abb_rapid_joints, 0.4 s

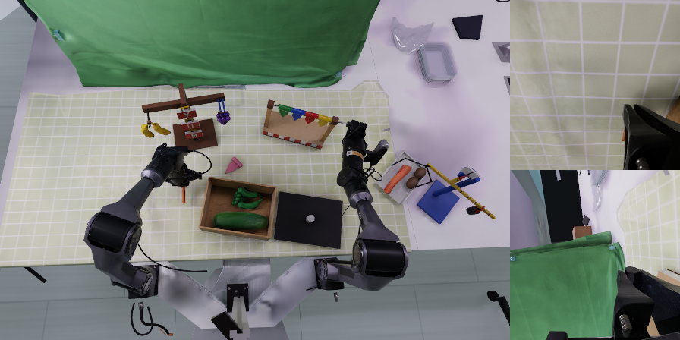R joints -8 89 -43 22 -28 70, 436 -380 185, 90 -26 -34, -32 10 -94, 17. L joints -23 103 -66 0 58 -20, 298 177 40, -7 -2 -100, 0 -100 2, 6. Camera 22 1 1045, 30 -7 -95, -4 -100 6
T_ROB_R: MoveAbsJ [-8.3,89.4,-43.3,22.3,-28.5,69.7], vmax, fine, tool0;
T_ROB_R: g_MoveTo 16.8;
T_ROB_L: MoveAbsJ [-22.5,103.4,-65.6,0.0,58.4,-20.2], vmax, fine, tool0;
T_ROB_L: g_MoveTo 6.2;

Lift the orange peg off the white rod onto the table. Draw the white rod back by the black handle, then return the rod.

T_ROB_R: g_MoveTo 10.6;
T_ROB_L: MoveAbsJ [-22.3,105.2,-63.1,0.7,56.1,-20.9], vmax, fine, tool0;
T_ROB_L: g_MoveTo 0.0;
